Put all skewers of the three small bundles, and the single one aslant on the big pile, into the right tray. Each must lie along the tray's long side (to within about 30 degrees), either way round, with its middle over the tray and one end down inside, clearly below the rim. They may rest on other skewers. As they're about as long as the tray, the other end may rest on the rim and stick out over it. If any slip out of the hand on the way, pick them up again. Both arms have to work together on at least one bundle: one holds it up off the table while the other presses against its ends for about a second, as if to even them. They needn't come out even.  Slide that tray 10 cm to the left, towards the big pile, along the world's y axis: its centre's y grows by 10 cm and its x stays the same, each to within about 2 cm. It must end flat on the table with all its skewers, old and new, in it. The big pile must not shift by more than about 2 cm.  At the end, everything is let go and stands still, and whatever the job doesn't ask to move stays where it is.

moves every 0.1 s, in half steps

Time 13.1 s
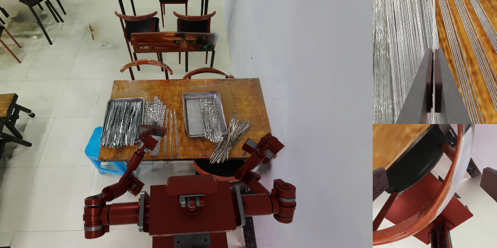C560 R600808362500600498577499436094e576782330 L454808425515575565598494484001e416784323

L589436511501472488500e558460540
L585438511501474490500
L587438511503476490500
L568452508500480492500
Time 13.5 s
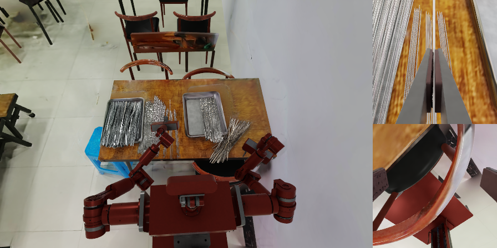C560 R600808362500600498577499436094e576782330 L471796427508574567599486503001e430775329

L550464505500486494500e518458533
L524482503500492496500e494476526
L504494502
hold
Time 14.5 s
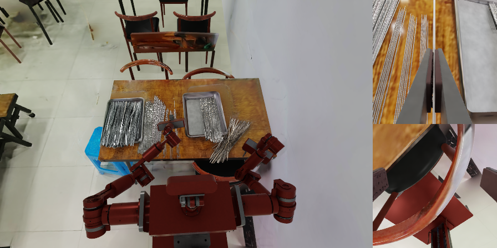C560 R600808362500600498577499436094e576782330 L480794428509573568598480508001e431769334

L522506507500500494500
L524506505498500494500
L526506506498500494500e489484517
L528504506500500492500e483482521
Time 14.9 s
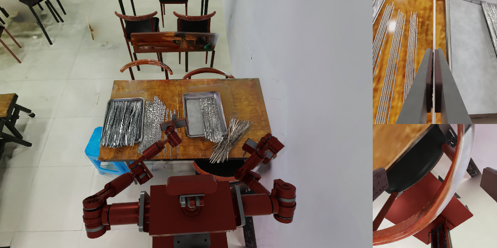C560 R600808362500600498577499436094e576782330 L485795430513573567596475508001e430767337

L520504505
L524506505500500494500
L528508506500500492500
L526506504500500494500e493486512
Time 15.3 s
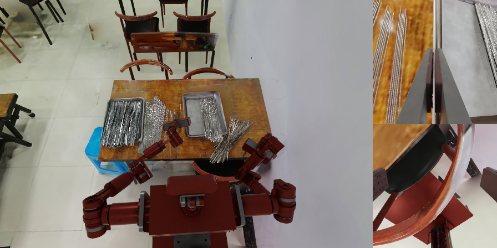C560 R600808362500600498577499436094e576782330 L490796431516572568595471508001e430765338

L524506503498500494500e491484515
L524506507500500492500
L524508505500500492500
L524508505500500492500
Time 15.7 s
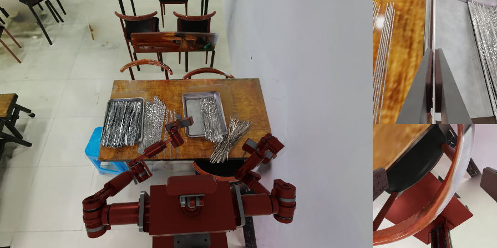C560 R600808362500600498577499436094e576782330 L495798432520571568594466508001e430763339

L526510504498500492500
L524510503498500492500e502492504
L524510503501500490500e498494504
L524512503501500490500
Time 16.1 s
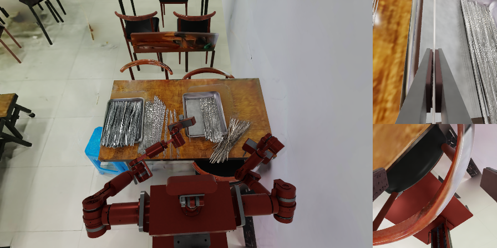C560 R600808362500600498577499436094e576782330 L500800433525570567591459509001e431763339

L524512503498500492500
L522514503499500490500
L524514501501500488500
L520516501501500490500
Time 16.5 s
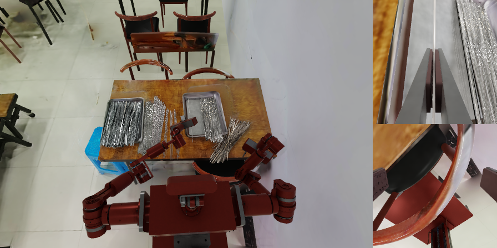C560 R600808362500600498577499436094e576782330 L505803434530568567588453509001e432764338

L520516501499500490500
L522518501499498488500
L522516501501500488500
L520516501501500490500e496502500
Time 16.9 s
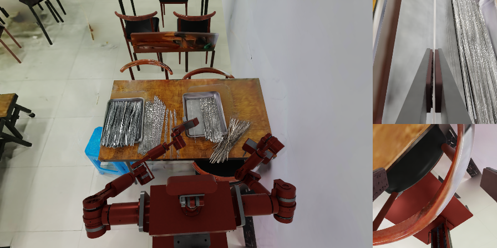C560 R600808362500600498577499436094e576782330 L510807434535565567583446509001e433766336

L520518501499500488500e498500502
L518518501499500490500
L512514501500500494500
L508514500500500496500
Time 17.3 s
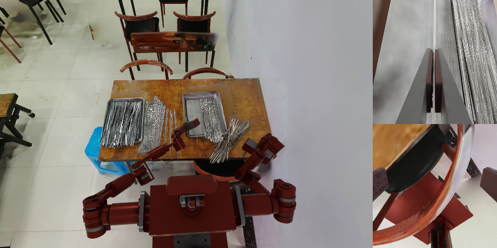C560 R600808362500600498577499436094e576782330 L512810434539563567580441509001e433766336

L504508500500500498515
L502502500500500500515
L500500500500500500507
hold
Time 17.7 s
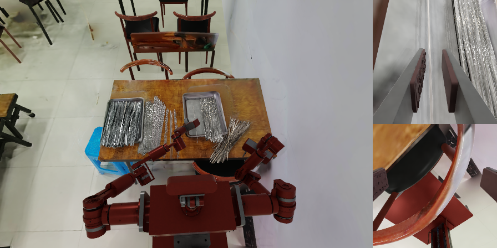C560 R600808362500600498577499436094e576782330 L513811434539563567580440510016e433766336

hold
hold
L494480496500500502500
L488460493500500504500
L463450478503500518519
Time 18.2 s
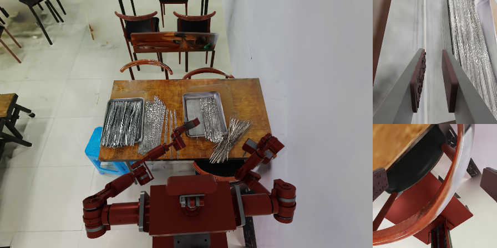C560 R600808362500600498577499436094e576782330 L512807433539563567580441510016e432766336

L440446462504500532519
L429446456502500538523
L429444456502500536517
L430444458504500536522
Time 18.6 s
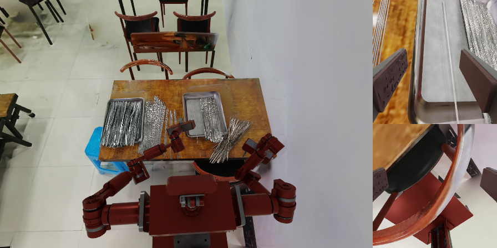C560 R600808362500600498577499436094e576782330 L496793423519570569594467508057e427764339

L430444458504500536516
L446454467502500528513e506498500
L461466476503500520508e512504495
L481486485502500508500
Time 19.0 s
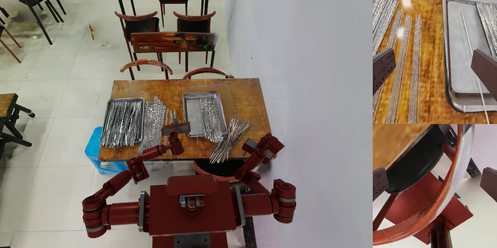C560 R600808362500600498577499436094e576782330 L486785417506571570598484508076e427763340

L496496498
hold
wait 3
L494520500500500502500e500512492
L482568499500498508500e500544470
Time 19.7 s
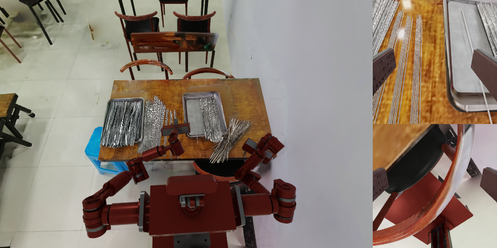C560 R600808362500600498577499436094e576782330 L485788417504571571599486508076e427766338

L468620492501496514500e502574442
L463644480501498518500e499586424
L468636468499502520500e499576424
L480592471499504514500e499550446
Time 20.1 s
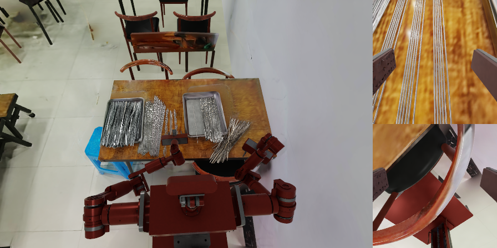C560 R600808362500600498577499436094e576782330 L479812414496570571600498508076e427780326

L491536485e497520476
L498506498
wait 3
L498502500
L496502500
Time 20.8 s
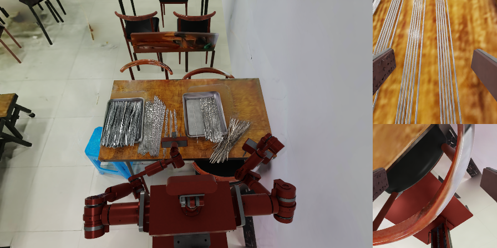C560 R600808362500600498577499436094e576782330 L478817412495570571600500507076e427783323

L496504500
L498504500e509506487
L498504500e511508485
L498504500
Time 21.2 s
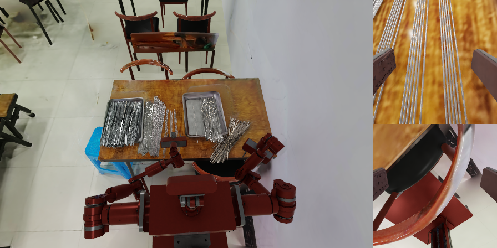C560 R600808362500600498577499436094e576782330 L477818412495570571600500507076e427784321

L496504500
L498504500
L500504500
L500504500
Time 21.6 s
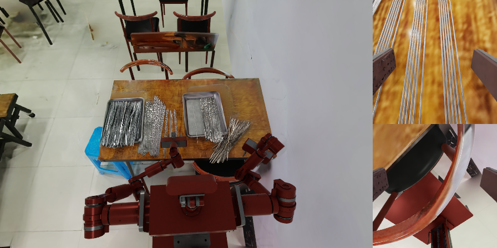C560 R600808362500600498577499436094e576782330 L477818412495570571600500507076e427784321

L500504500
L500506500e509504491
L500506500e509504491
L500506498
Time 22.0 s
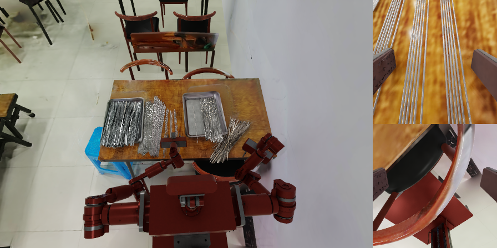C560 R600808362500600498577499436094e576782330 L476820412495570571600500507076e428785319

L500504500
L500504500
L500506500
L500506500
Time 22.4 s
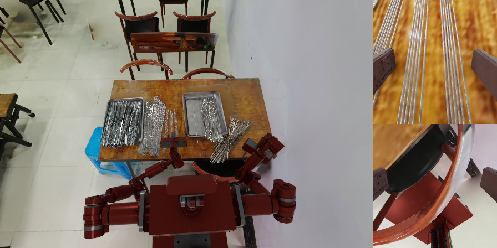C560 R600808362500600498577499436094e576782330 L476820412495570572600500507076e428785319

L500506498
L500506498
L500506500
L500500500
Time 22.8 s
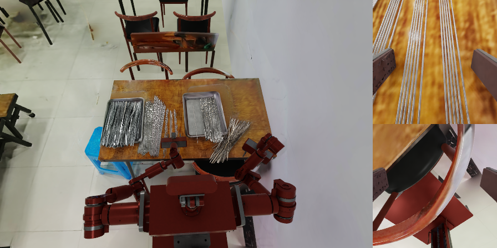C560 R600808362500600498577499436094e576782330 L477820413495569572600500507076e428785319

L500500500
hold
hold
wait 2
L500504498
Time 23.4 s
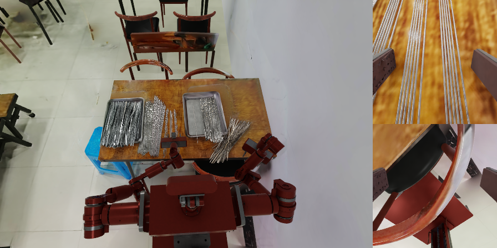C560 R600808362500600498577499436094e576782330 L477820413495569572600500507076e428785319

L500504498500500500460
L500504500500500500460
L500502500500500500460
L500502498500500500460
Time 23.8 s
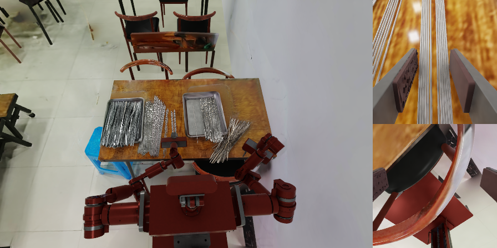C560 R600808362500600498577499436094e576782330 L477820413495569572600500506026e428785319

L500502498500500500470
L498504498498500500480
L498502498498500500479
L500502498500500500479
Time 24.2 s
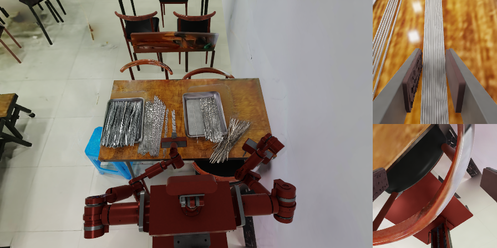C560 R600808362500600498577499436094e576782330 L477820413496569572600500506022e428785319

L504484502
L508462506500498498490
L533444522501498486490
L556430541503498476490
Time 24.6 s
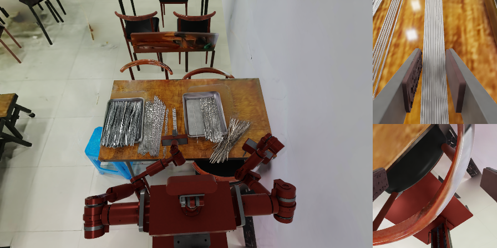C560 R600808362500600498577499436094e576782330 L481813415499570572600494508023e431781322

L565424548504498474490
L565426546503498476490
L552440537503498480490
L536454528503500486490
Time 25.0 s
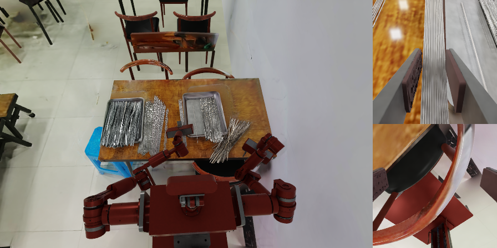C560 R600808362500600498577499436094e576782330 L492801423508568573597479509023e435772330

L517476513502500494490
L504492504
hold
hold
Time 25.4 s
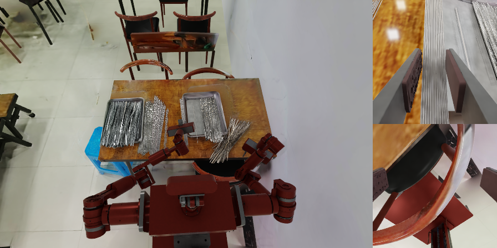C560 R600808362500600498577499436094e576782330 L494798425510567574597476509023e435770333

hold
hold
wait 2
L510506503498500494490
L520512507499500490490
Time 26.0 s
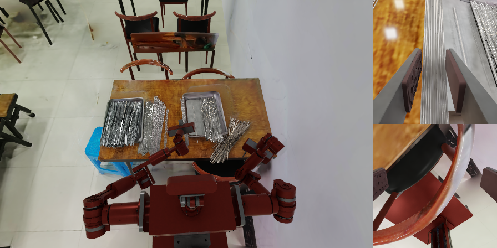C560 R600808362500600498577499436094e576782330 L495799426512567573596474509023e435770333

L520512505498500492490
L520510505499500490490
L522512507499500488490
L522514507499500490490
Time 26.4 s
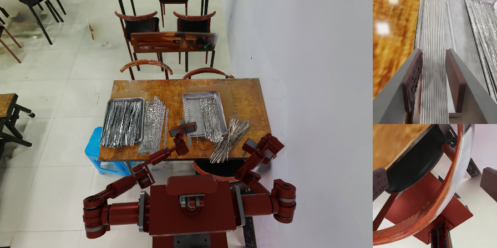C560 R600808362500600498577499436094e576782330 L499801427516567573594467509023e435769333

L524514505499500490490
L524512507499500488490
L522512507499500490490
L522512507499500490490
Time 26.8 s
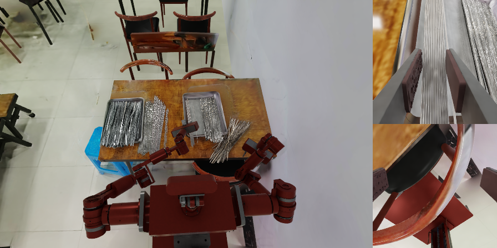C560 R600808362500600498577499436094e576782330 L504804428521566572591460510023e435768334

L524512507499500488490
L524512505497500488490
L524512505497500490490
L524512507499500490490
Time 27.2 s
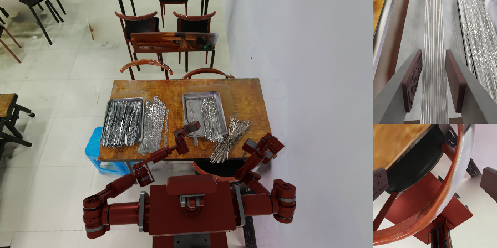C560 R600808362500600498577499436094e576782330 L509807430527565571587451512023e435767335

L522512507501502490490
L514512505500502492490
L508514502
L504508502498500498514
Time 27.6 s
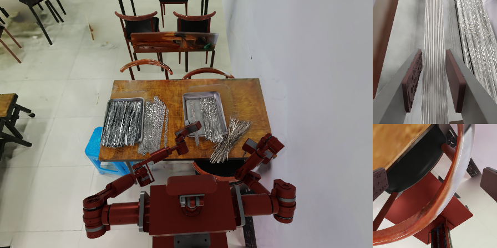C560 R600808362500600498577499436094e576782330 L512810431531564570584447511025e435766335

L502500500500500500512
L500500500500500500507
hold
hold
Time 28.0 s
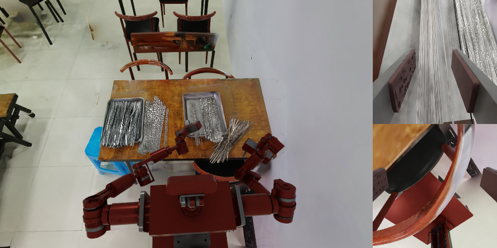C560 R600808362500600498577499436094e576782330 L512810431531564570584447511035e435766336

hold
L496484498
L492466498
L465454490499502512500
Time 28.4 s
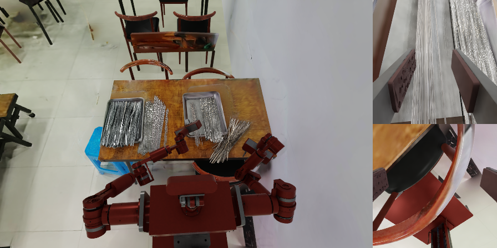C560 R600808362500600498577499436094e576782330 L511805430530564570585448510035e433766336

L437450480501504522500
L425448477501506524500e463506508
L421448477501506524500e467504508
L423448477499504522500
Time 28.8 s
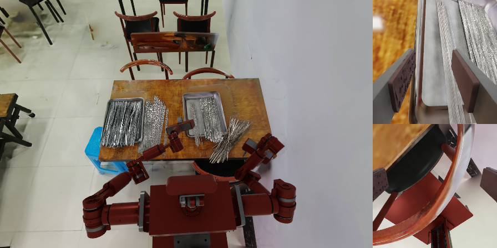C560 R600808362500600498577499436094e576782330 L495793425521569569593464507035e426765339

L427450478499504522500
L445460485501504516500
L461474490501502512500
L478488495500500506500e500502498
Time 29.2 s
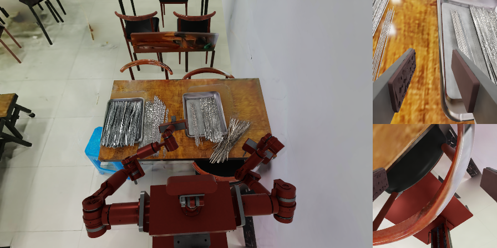C560 R600808362500600498577499436094e576782330 L485786422515571569597475505035e421763342

L494496500e506506494
hold
hold
hold
L470540496500502508500e483526487
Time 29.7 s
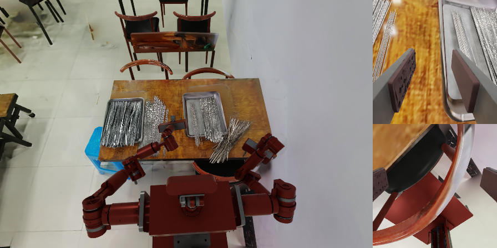C560 R600808362500600498577499436094e576782330 L483787422515571569597476504035e419766340

L407628484500506528500e445578451
L360692459499510544500e419610415
L387660449498510536500e433586422
L452570471499504516500e468536462
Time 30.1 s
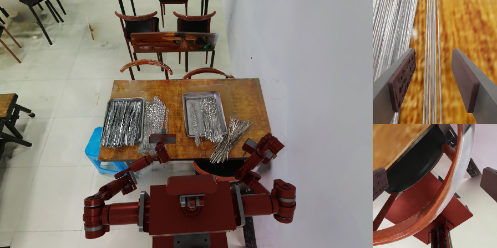C560 R600808362500600498577499436094e576782330 L462817415501573568600500498035e408781327

L492512494
hold
hold
hold
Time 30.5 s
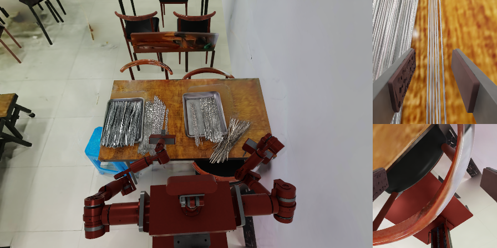C560 R600808362500600498577499436094e576782330 L461817415501573568600501498035e408782327

R494500502506486502491 L502508500
R486500503512472505491 L504518500500498500500
R478500503516468507486 L502516500e526520476
R474500502516468507489 L502512500e528522472
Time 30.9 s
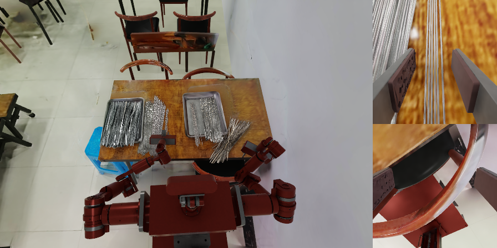C560 R597808363496600506588506452080e575784327 L462819415500573569600501499035e410784324

R472502502514468507485 L502510498
R472502502514468507488 L500510500
R472500502514468507485 L500508500
R472500502514466507488 L500508500e515510483
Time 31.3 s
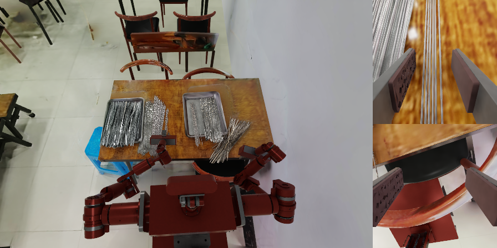C560 R592808363490599514595514473062e574786324 L462820415500572569600500499035e411785323

R472500502516466507485e576538475 L500506500498500500466e517512483
R474500500516468505488e576534473 L500506498498500500466
R476502499514466505485 L498504496498500500481
R474502500514466507488 L498502498500500500490
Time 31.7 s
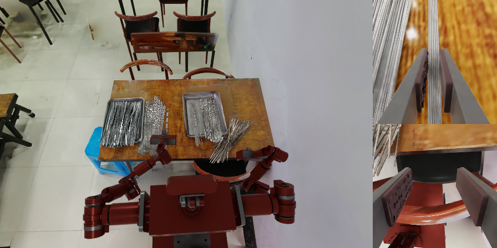C560 R585808363480596520598520499044e587792319 L463820416501572569600500499011e414786321

R472500502514468507485 L500504498500500500490
R472500502514468507489 L500504498500500500490
R472490502516468507486 L502486500
R470482502516468507488e518502499 L506470500
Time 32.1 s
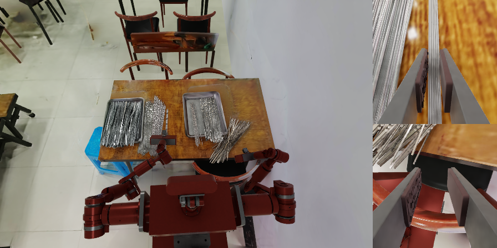C560 R578806364468591525593525528024e589793316 L462820415500573569600500499011e414786321

R452468503514466505485 L531458512501496488490e529488512
R436456506514466505488 L557450524501494476490e539482516
R425450507516466507485 L570446528502494472490
R422448505516468507489e484482533 L574444529502496472490
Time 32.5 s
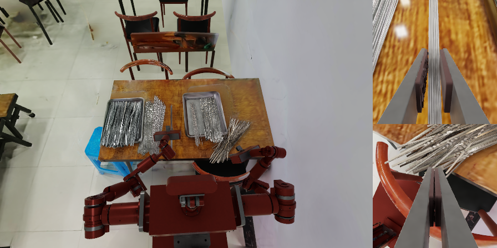C560 R565797365458587526582524553000e586791321 L474809420509571569599484503011e421782325

R422448505516468507500e488480535 L576444529504496472490
R423448507516466507500 L574444531504494472490e522462535
R424448505514466507500 L572448528502494472490e512458541
R428450506514466507500 L566448528503496476490
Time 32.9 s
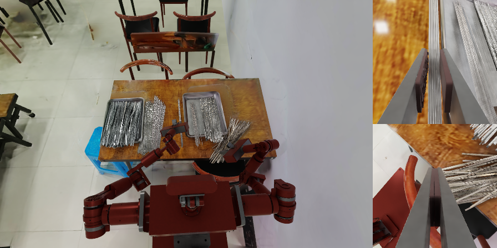C560 R549787367448582523565521573000e582786328 L489799426521567571593464507011e427775331

R446462505516468507500e509486525 L551460521503496482490
R460472504516468507500e529496518 L539470514501498486490e503474522
R482488501508480502500 L520486507500500492490e491482519
R496496500 L502494504
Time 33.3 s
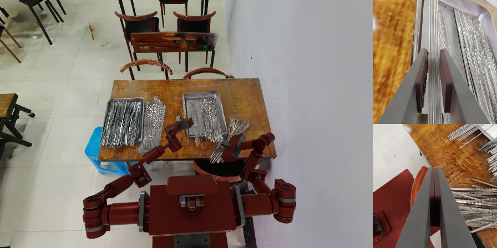C560 R541782367441578520550517585000e583784331 L496793428526564572589456507011e429771334

hold
hold
hold
R490502503502496502500e498502496
R463508510506484502500e491506489
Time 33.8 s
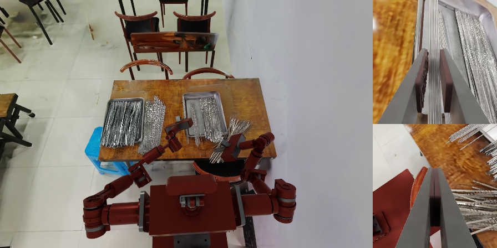C560 R540782368440578519547515587000e583785330 L496793428526564572589456507011e428771334

R431516514510472505500e483508485
R405524516513462509500e477510479
R387536515517458509500e474510474
R377544509519458509500e472510472
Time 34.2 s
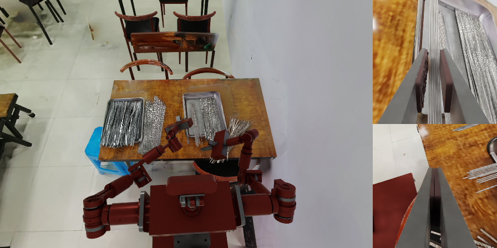C560 R519788371432573509519506598000e578786326 L496793428526564572589456507011e428771334

R382550501517460509500e472508474
R396550496515468509500e475506476
R418544493512476507500e481506481
R450528493508486502500e487502489
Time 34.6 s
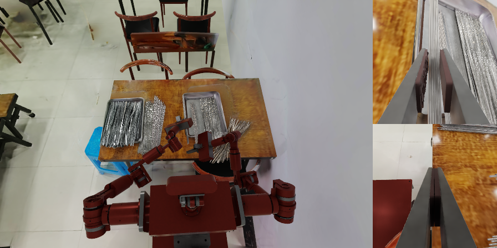C560 R499798370427568501497496600000e574788322 L496793428526564572589456507011e428771334

R482510497e494500496
hold
hold
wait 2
R499500510
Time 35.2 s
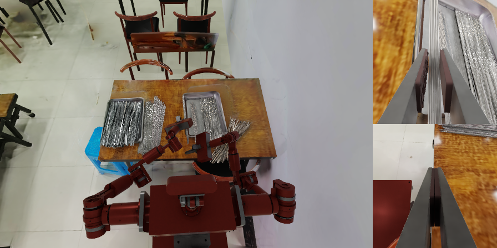C560 R498799370427568500496495600000e573788322 L496793428526564572589456507011e428771334

R499500520
R499500514
R501500514e521496521
R501500516e526494526
